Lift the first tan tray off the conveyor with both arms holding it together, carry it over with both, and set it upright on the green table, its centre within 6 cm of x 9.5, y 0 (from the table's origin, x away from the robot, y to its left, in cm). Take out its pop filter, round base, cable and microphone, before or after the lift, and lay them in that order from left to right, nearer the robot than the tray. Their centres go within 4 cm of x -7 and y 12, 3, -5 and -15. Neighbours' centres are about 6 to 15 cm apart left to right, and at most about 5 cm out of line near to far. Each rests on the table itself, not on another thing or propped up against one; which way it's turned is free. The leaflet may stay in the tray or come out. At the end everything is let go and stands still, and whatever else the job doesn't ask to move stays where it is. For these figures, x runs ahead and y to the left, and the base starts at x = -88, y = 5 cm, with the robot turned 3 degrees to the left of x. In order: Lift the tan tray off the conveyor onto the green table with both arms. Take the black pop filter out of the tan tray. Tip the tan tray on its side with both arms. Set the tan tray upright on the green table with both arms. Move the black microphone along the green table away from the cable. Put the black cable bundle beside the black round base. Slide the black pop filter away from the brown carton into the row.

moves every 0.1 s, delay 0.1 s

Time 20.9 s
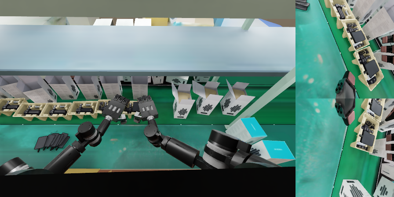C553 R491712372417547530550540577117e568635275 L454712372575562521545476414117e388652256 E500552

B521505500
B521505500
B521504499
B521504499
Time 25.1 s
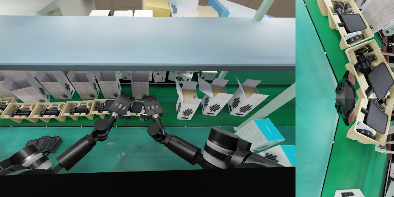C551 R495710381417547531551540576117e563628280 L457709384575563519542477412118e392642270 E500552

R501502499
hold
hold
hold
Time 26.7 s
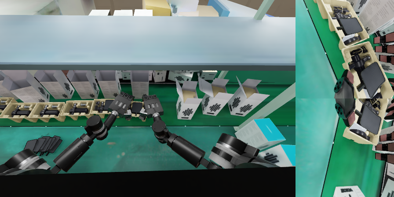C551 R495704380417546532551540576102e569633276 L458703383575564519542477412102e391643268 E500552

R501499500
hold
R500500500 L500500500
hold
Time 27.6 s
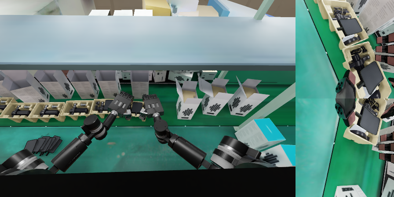C551 R495703379417546533553540575109e569634275 L458702383576563518540477412108e389643267 E500552

R498501496 L498502498
R499501496500502499508 L498502498500502500508
R498501496500503500508 L498502498500503500508
R497500496 L497501499
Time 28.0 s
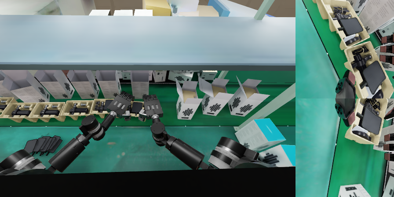C551 R494703377419546536555540573116e567633273 L457703382576563515538477410117e386644267 E500552

R499501496500501499500e500500501 L497501499500501500500
R499501496500502499500 L498501499
hold
R499502500 L500502500
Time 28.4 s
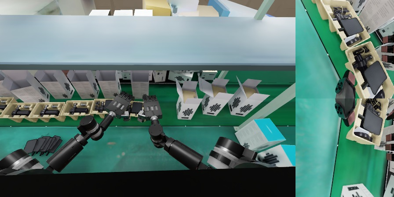C551 R494703375420547538557540572117e566633273 L456703381576563514536476410118e384644267 E500552

R500503501 L500503500
R500502501 L501504500
R500503500 L501503500
R500503500 L500503499
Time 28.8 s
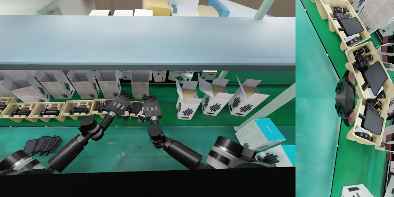C551 R494704375420547538557540572117e565632273 L456704381576563514536477410118e385644267 E500552

R500502501 L500503500
L500502500
R500501500 L500502499
R500503500 L500503499
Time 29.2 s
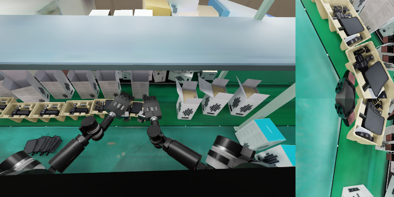C551 R493705375420547538557540572117e564631273 L456704381576563514536477410118e386644266 E500552

R500503500 L501503500
R500502500 L501503500
R500503501 L500503500
R500503501 L500503500
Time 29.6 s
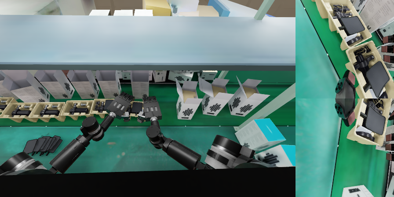C551 R493706375420547538557540572117e563631274 L456705381576563515536477410118e388644265 E500552

R500502500 L500503499
L500502499
hold
hold
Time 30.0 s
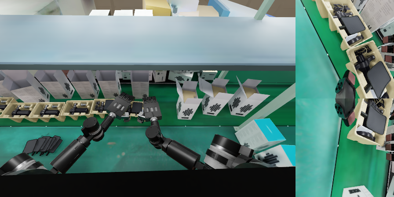C551 R493707375420547538557540572117e562630274 L456706381576563515536477410118e389644265 E500552

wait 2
R500502500 L501502500
R500503500 L501503500
R500503500 L500503500
R500503500 L500502500
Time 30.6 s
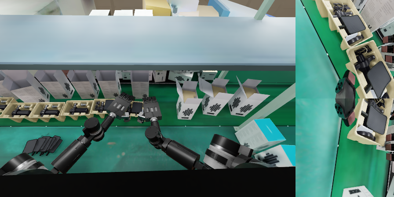C551 R493707375420547538557540572117e562630274 L456707382576563515536477410118e390644265 E500552

hold
R500502500 L500502500
R500503500 L500503500
R501503501 L500502500
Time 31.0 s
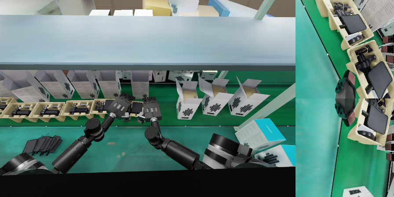C551 R493708375420547538557540572117e561629275 L456707381576563515536477410118e390644265 E500552

R500503501 L501502500
L501502500
R500502500 L501502499
R501503500 L500502499
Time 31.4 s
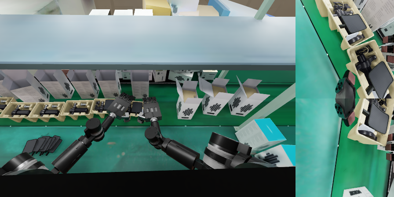C551 R494708375420547538557540572117e562629276 L456707382576563515536477410118e390644265 E500552

R500503501 L500503500e498500502
R500503501 L500503500
R500500500 L500500500
R500500500 L500500500
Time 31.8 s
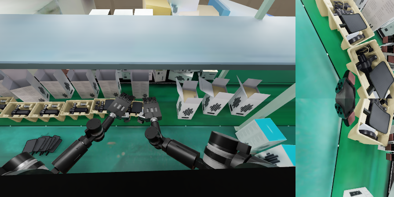C551 R493708375420547538557540572117e563629277 L456707382576563515536477410118e390644265 E500552

R501502500
hold
hold
hold
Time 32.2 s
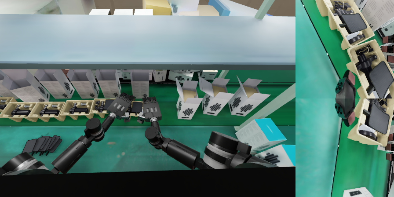C551 R493708375420547538557540572117e563629277 L456707381576563514536477410118e390644265 E500552

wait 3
R500501501 L501498501
R500501502 L502495501
R500500502 L503494501
R501501502 L503495501
Re496500495 L502495501
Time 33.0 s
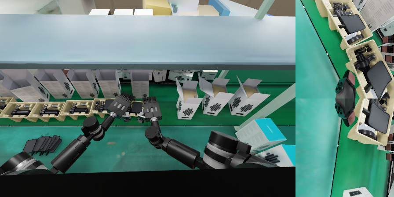C551 R494708376420547538557540572117e563629277 L457705382576563514536477410118e389644266 E500552

R500501502e496500496 L501499503
R500501504e495502496 L501502504
R501503503 L500503503
R500502501 L501503501
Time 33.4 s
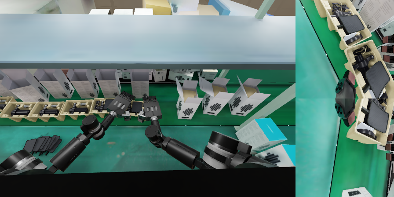C553 R497711373420547537557540572117e566632273 L460708379576563515537477410118e392647263 E500552

R500501501 L500504500
R500502501e499500499 L500504500
Re499500498 L500503500
R500502500 L500503500
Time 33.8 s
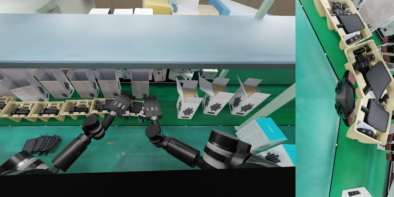C553 R497711374420547538557539572117e566632274 L460708379576563515537477410118e393647262 E500552

L500502500
R500502500 L501503500
L501503500
L500503499
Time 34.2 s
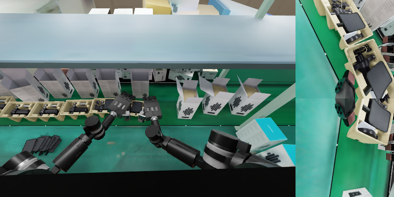C553 R497711373420547537557540572117e566632274 L460709379576563515537476410118e394647262 E500552

L500502500
R499502500 L500502500
R499502500 L500503500
R500502500 L501503500
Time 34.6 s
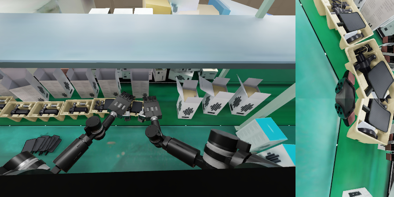C553 R497711373420547538557540572117e566632275 L460710379576563515537477410118e395647262 E500552

L500503500
R500501501 L500503500
hold
Re497500496
